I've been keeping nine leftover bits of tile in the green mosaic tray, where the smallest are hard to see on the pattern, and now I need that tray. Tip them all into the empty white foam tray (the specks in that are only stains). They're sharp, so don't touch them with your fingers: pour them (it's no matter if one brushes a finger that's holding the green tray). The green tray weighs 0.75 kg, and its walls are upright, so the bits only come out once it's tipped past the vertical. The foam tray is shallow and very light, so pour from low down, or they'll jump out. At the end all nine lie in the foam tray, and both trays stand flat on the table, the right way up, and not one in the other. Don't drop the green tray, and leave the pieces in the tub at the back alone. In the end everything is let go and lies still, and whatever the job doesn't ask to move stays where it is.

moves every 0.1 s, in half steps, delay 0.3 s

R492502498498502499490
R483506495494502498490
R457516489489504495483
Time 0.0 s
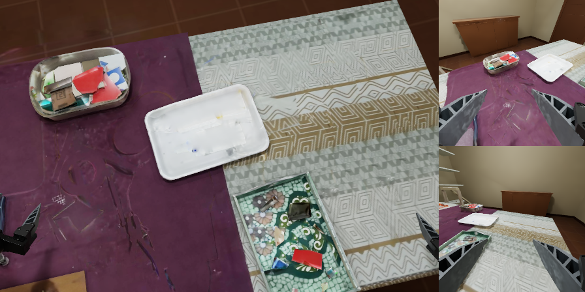C569 R604701296453527584587499549079e606655176 L403698297520555581597503475079e416659172

R440524484483508493488
R419536478477510492483
R407546475473510491488
R403558474473510493483e457510474
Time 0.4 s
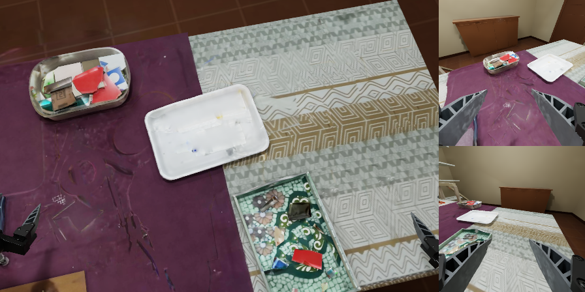C569 R600703296455531584588498547065e605653175 L403698297520555581597503475079e416659172

R409566478473512491488e457524484
R421572485477514492483
R427576487479510494488
R444572491483506495493
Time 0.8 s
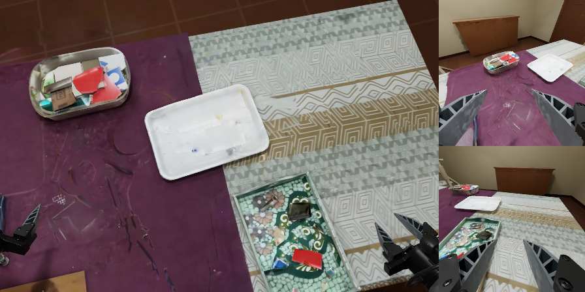C569 R582715291467553578592500539042e598652169 L403698297520555581597503475079e416659172

R456562494488504497500
R476546498494504498500
R484530498496502501500
R494514500
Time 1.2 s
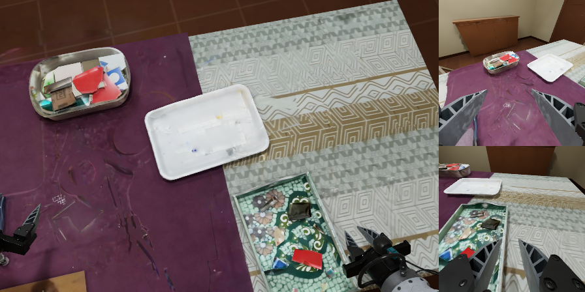C569 R570730288475565572594499533028e594658170 L403698297520555581597503475079e416659172

R498504501
hold
hold
hold
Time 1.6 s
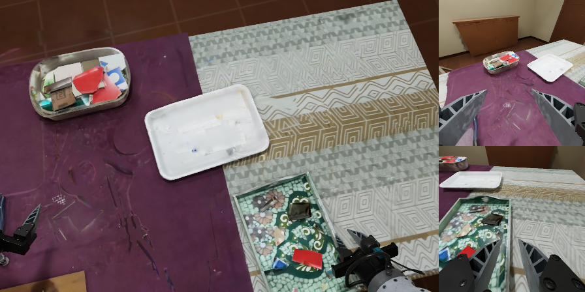C569 R567736288476567570595500532028e593662171 L403698297520555581597503475079e416659172

R498508499
R497514497
R497526497
R496534499
R496538499
R498538499
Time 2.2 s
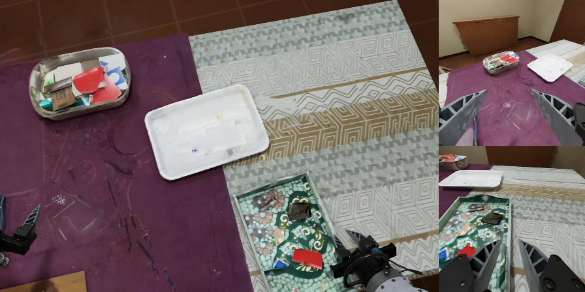C569 R567738287476567570595500532028e593663172 L403698297520555581597503475079e416659172

R500532500
R500526500
R500520500
R500518500
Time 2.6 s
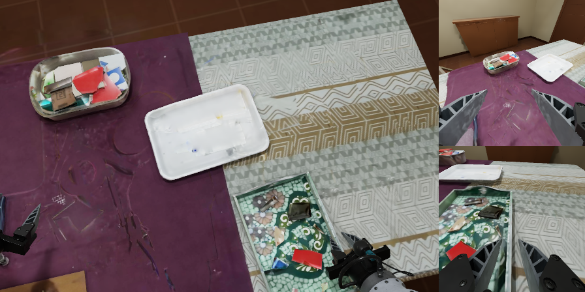C569 R566745287476567570595500532028e592665173 L403698297520555581597503475079e416659172

R500512500
R500508500
R500504500
R500504500
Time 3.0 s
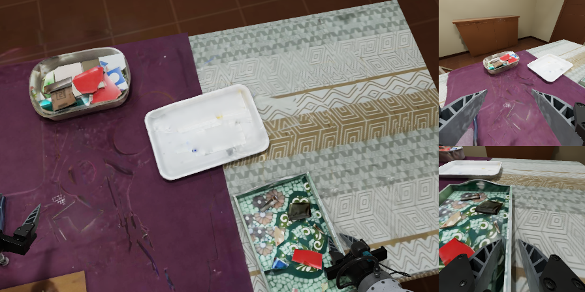C569 R566749287476567570595500532028e592667175 L403698297520555581597503475079e416659172

R501504498
R501504498
R501504498
R501504498
R501504496
R501504496
R501502498500498500472
R500500500500498500472
R502500501498500499485
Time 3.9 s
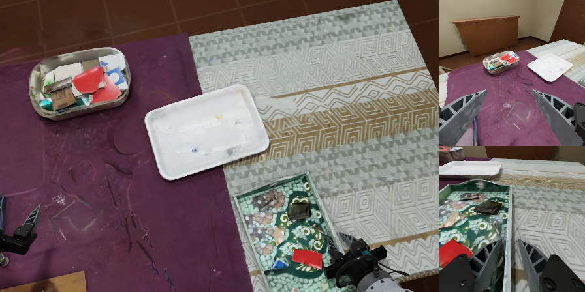C569 R566749288476567571595500532028e592668175 L403698297520555581597503475079e416659172

R504502499498500499494
R504492507499498496494
R507484514498496491493
R507458537499490481493
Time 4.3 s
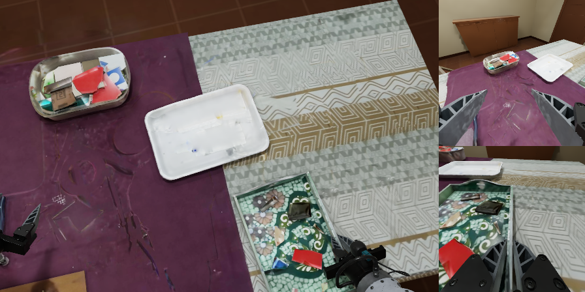C569 R566749288475567570594500533008e592668175 L403698297520555581597503475079e416659172

R507432558500484475493
R504410580504478470493
R497402588505474466493
R488402590511472468493
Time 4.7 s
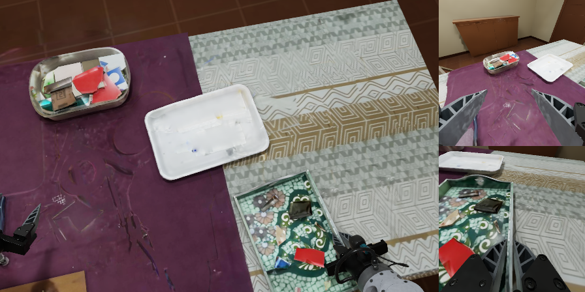C569 R567746290479572566593493537008e596668178 L403698297520555581597503475079e416659172

R482408584514472471493
R478420573515472475493
R475426570516472477493
R475434564519472476493
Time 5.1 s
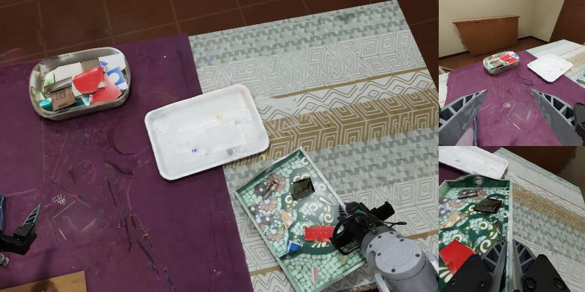C569 R568731304486576563582473551008e606671192 L403698297520555581597503475079e416659172

R474436559523472477493
R472436552525470478493
R468436549527468476493
R466434543530468475493
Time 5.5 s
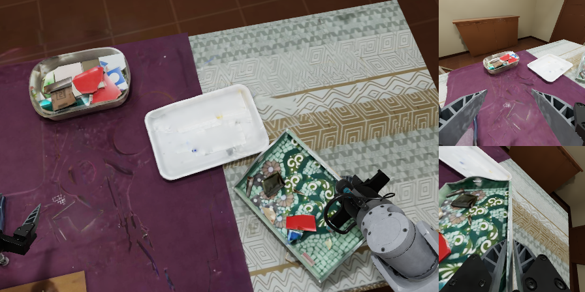C569 R565721315487573567567457560008e614670205 L403698297520555581597503475079e416659172

R464434536530468473493
R462434525531470475493
R462432517530472479493
R460428512527476484493
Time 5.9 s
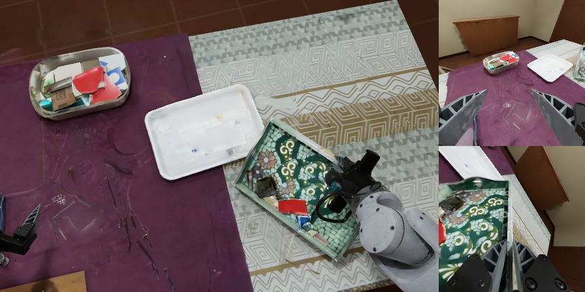C569 R559710324484563576542434563009e621664217 L403698297520555581597503475079e416659172

R458422511524480488493
R447418527523478492493
R437422541520474495493
R428436570518468501493
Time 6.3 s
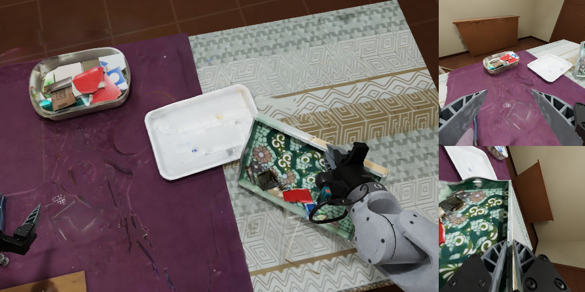C569 R553700327479552583521420556009e625659223 L403698297520555581597503475079e416659172

R423450593515466504493
R421466609512466507493
R415470616511464511493
R415478618509464513493
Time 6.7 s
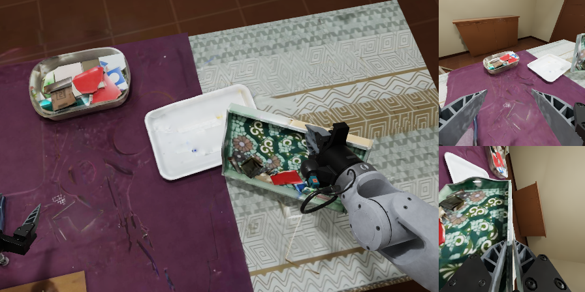C569 R540691335463546581508415552009e623660233 L403698297520555581597503475079e416659172

R413480617508466515493
R411482617507468514493
R407482614507468514493
R405480607509470513493
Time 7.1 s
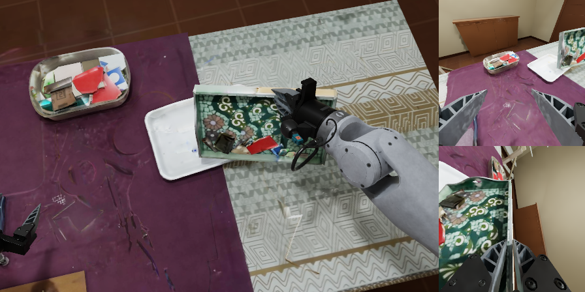C569 R524692356440541569499413550009e611670251 L403698297520555581597503475079e416659172

R403478600511470511493
R406476582513474512493
R413472570515478512493
R436470547512484509493
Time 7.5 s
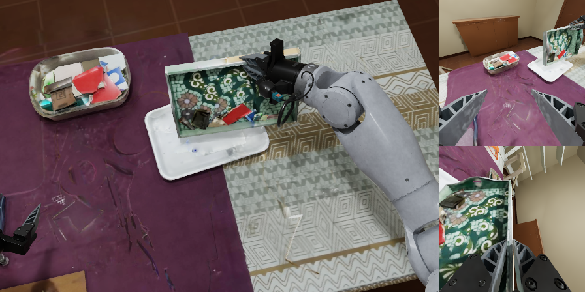C569 R508695376424535554492412546009e590671271 L403698297520555581597503475079e416659172

R456470532509492506493
R475470516507496506493
R486474507503498505493
R491476504503500505493
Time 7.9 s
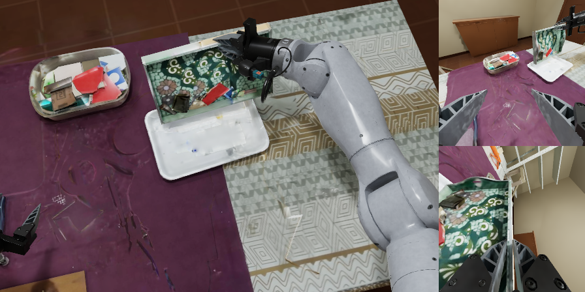C569 R495696387416529545490408539009e571663284 L403698297520555581597503475079e416659172

R493476504503500505493
R491474502502500507493
R493474502502498507493
R495480503
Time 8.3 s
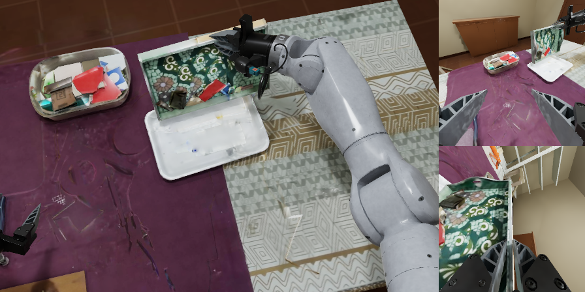C569 R493695388415528545489408538009e568661286 L403698297520555581597503475079e416659172

R499490504
R499492502
R498494501
hold
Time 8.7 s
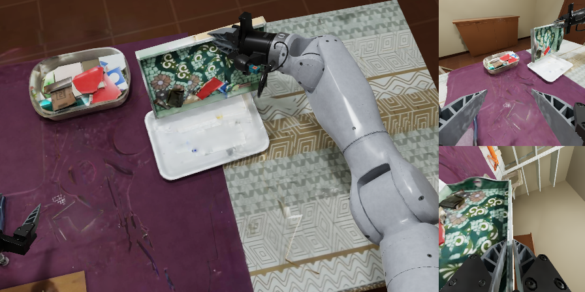C569 R493693388414526544491408537009e568661286 L403698297520555581597503475079e416659172

hold
hold
hold
R502500494504502501493
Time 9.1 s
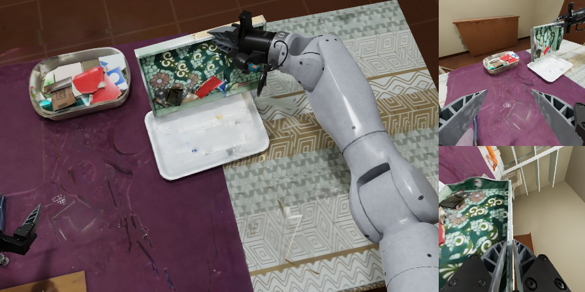C569 R492692389414526545492408537009e568661286 L403698297520555581597503475079e416659172

R503500488508504500493
R508506469516506500493
R514512456524508502493
R515520444528508503493
R514528440528508503493
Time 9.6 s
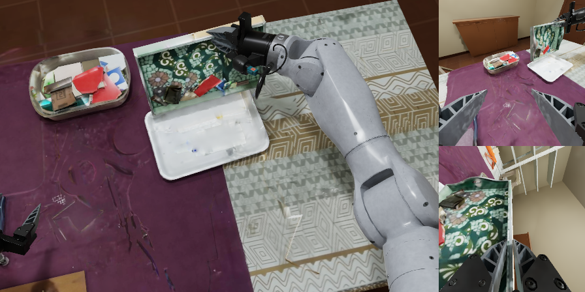C569 R492691387415522548493406532009e571664284 L403698297520555581597503475079e416659172

R512528441524506502493
R508526446522502502493
R508518455520500503493
R508514461518500503493
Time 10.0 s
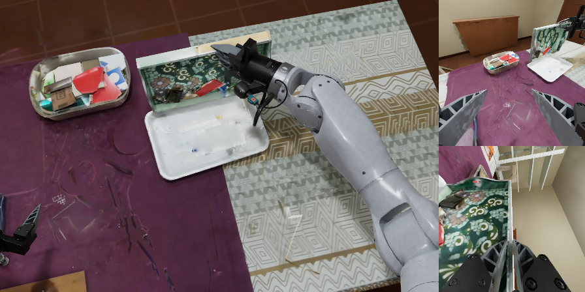C569 R494692378418509557498401512009e581674273 L403698297520555581597503475079e416659172

R508510463518500503493
R506508462518500503493
R506510462516500502493
R506510462516500502493
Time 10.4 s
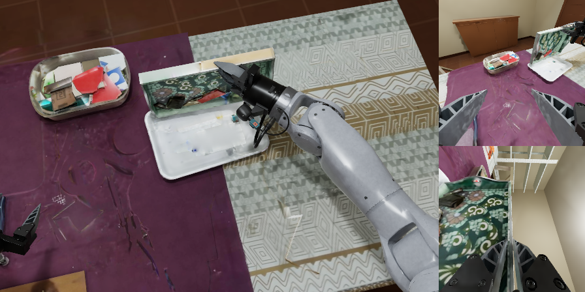C569 R496694370418498558501400497008e586678266 L403698297520555581597503475079e416659172

R506510462518500503493
R506512462518498503493
R506514460520498503493
R508516463520500503493
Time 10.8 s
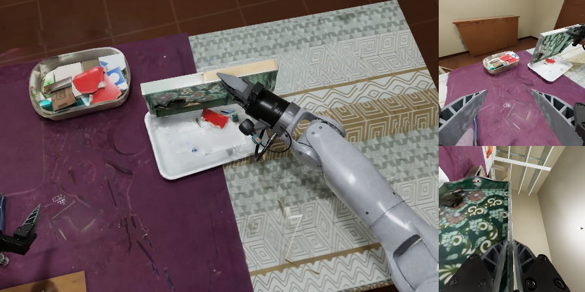C569 R497694364419489557503401486008e588680263 L403698297520555581597503475079e416659172

R508520461520502503493
R509522459522500504493
R506524456522500504493
R505526458522500502493
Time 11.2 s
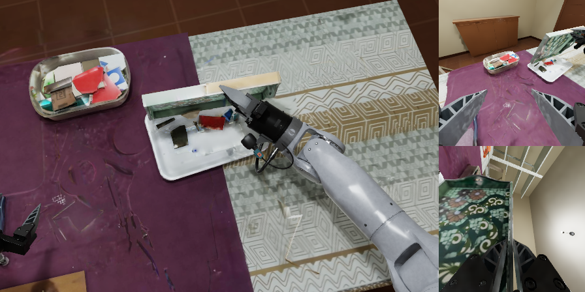C569 R499694357419478554507405471008e589682259 L403698297520555581597503475079e416659172

R505524460520500503493
R503524466518500503493
R500522475512500501493
R498518485508500500493
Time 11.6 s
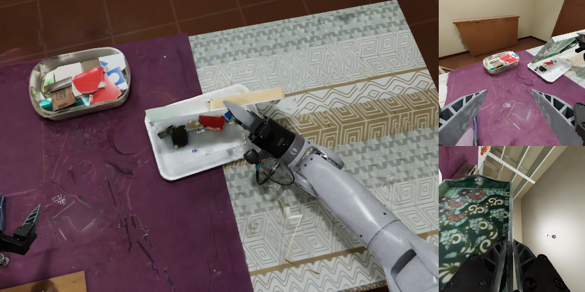C569 R501696349420464549511412453008e588684257 L403698297520555581597503475079e416659172

R498512491
R495508495
R497504497
R497504497
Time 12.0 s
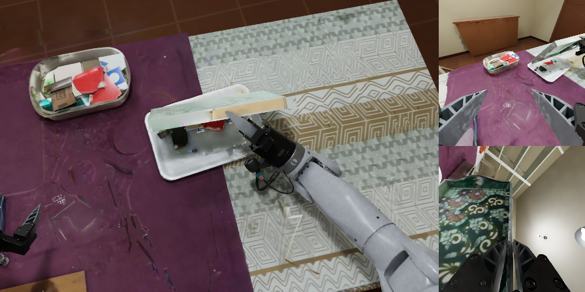C569 R502699345421459545512417446008e586685256 L403698297520555581597503475079e416659172

R497504495
R497504495
R497504497
R499502498
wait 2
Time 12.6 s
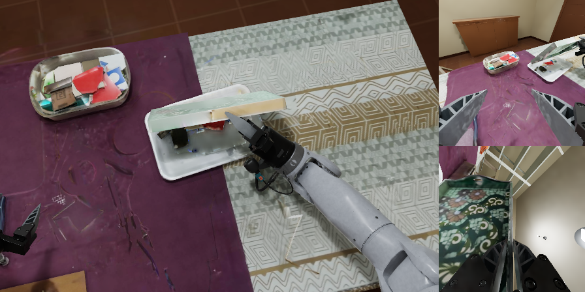C569 R502699345421459545512417445008e585685256 L403698297520555581597503475079e416659172

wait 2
R499492504496500499493
R497484510492500498493
R500462523482502497493
R503446534474502495493
R517438529466506495493
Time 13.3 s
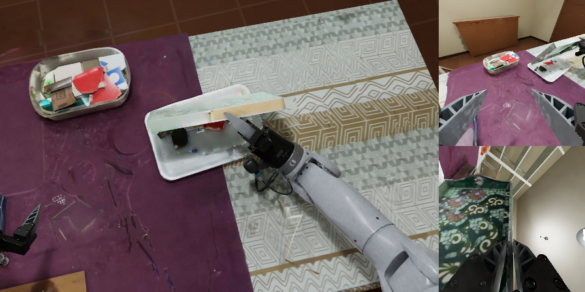C569 R501699345420461546511416447008e587685256 L403698297520555581597503475079e416659172

R529446524460510494493
R548462505458514493493
R561476496458516493493
R573490489460520495493
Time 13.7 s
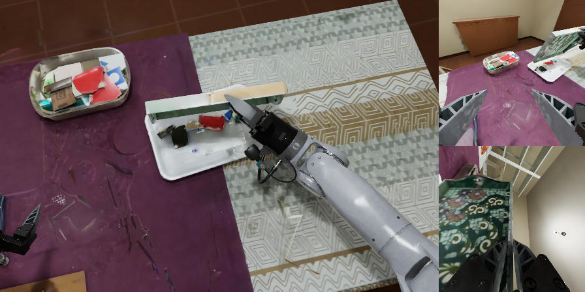C569 R502690351421476557506406468008e595682253 L403698297520555581597503475079e416659172

R578496488460522495493
R583500485459522497493
R587500484459524499493
R595506476462526502493
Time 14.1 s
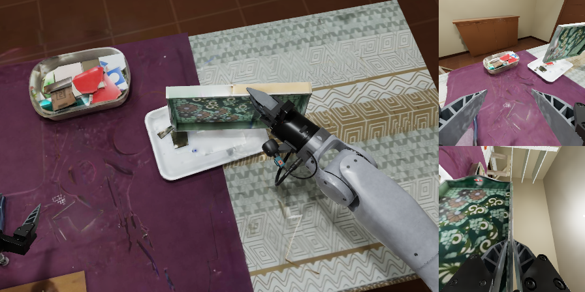C569 R514687351430498571501400499008e607677245 L403698297520555581597503475079e416659172

R598510466466526503493
R603514449473526501493
R606514435479528501494
R606518421483528502494
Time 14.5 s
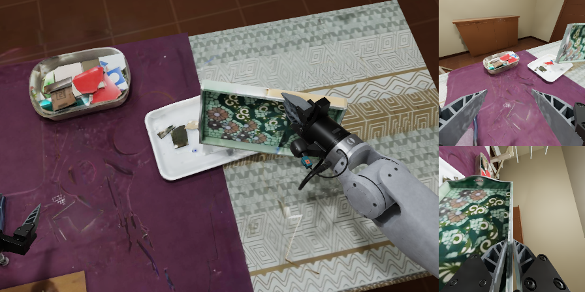C569 R533688348444519580506404527008e618668235 L403698297520555581597503475079e416659172

R604526412483528502494
R600540411481528501494
R602550411480530505493
R592564427481526507494
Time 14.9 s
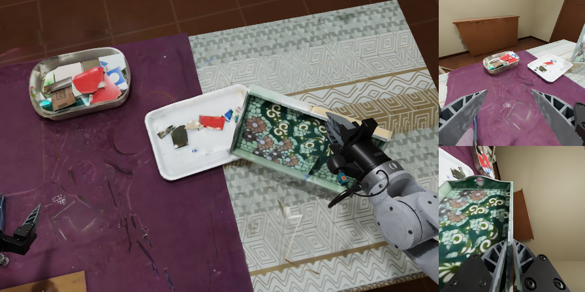C569 R554688336461529587517409537008e627654221 L403698297520555581597503475079e416659172

R578570442485522508494
R560570468486516507493
R547570488485510508494
R536566514479504515494
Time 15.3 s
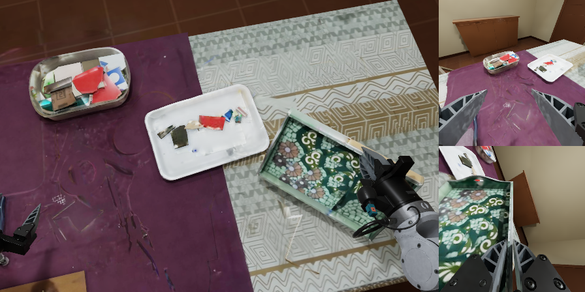C569 R572697322476538589528414544008e625649201 L403698297520555581597503475079e416659172

R535562530472502519494
R537554547470500521493
R537554553467498524493
R536560553462498525493
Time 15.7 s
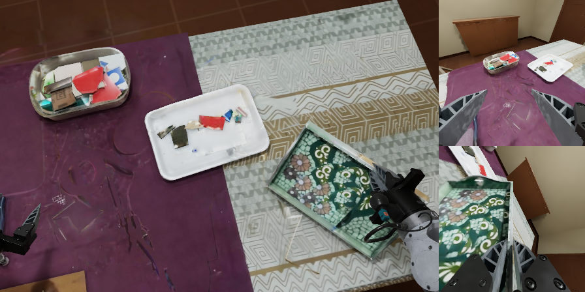C569 R580710319478546586538423551008e624650198 L403698297520555581597503475079e416659172

R536564551462498525494
R531568546464498526494
R530570541464500526494
R526564536467500522493
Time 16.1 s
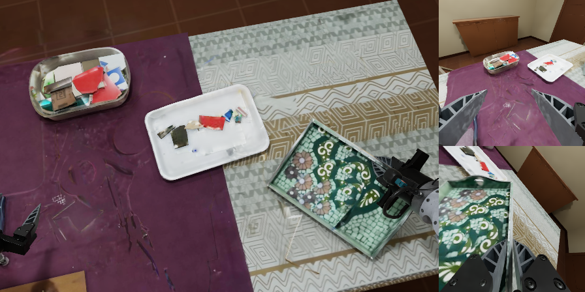C569 R586723327468562571551448568008e627653212 L403698297520555581597503475079e416659172

R518558532472500521493
R512546526478502519494
R507538519481502516494
R503528511487502511493
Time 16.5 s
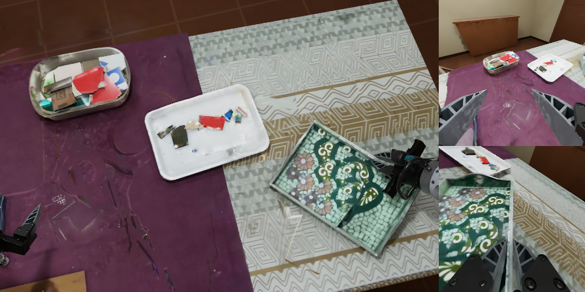C569 R591740333453573550557482580008e624660230 L403698297520555581597503475079e416659172

R502520507492500508494
R501514502495500505494
R502510501
R502506499
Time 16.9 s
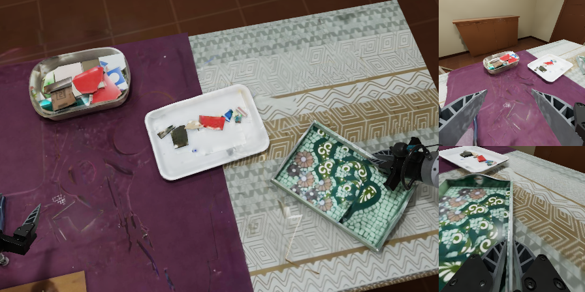C569 R592747336447574542559497581008e618667239 L403698297520555581597503475079e416659172

R503504497
R503504495
R503504495
R502504494
